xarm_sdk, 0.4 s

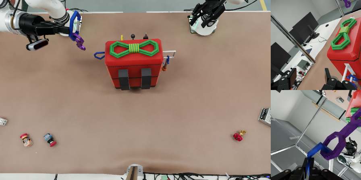R 462 -232 560, 23 97 6, -78 22 -59, 9. L 350 287 465, 73 -59 -34, -66 -50 -56, 62. Camera 863 31 1039, -33 -2 -94, -1 100 -2
right.set_servo_cartesian([461.9, -232.4, 560.0, -84.0, 53.9, -8.6])
right.set_gripper_position(81)
left.set_servo_cartesian([349.7, 287.2, 465.4, -121.2, -49.1, -104.4])
left.set_gripper_position(588)

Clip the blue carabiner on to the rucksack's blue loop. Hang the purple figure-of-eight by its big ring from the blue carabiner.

right.set_servo_cartesian([487.0, -267.4, 461.3, -112.6, 66.9, -28.5])
right.set_gripper_position(1)
left.set_servo_cartesian([341.2, 292.8, 461.1, -119.6, -47.3, -105.1])
left.set_gripper_position(591)
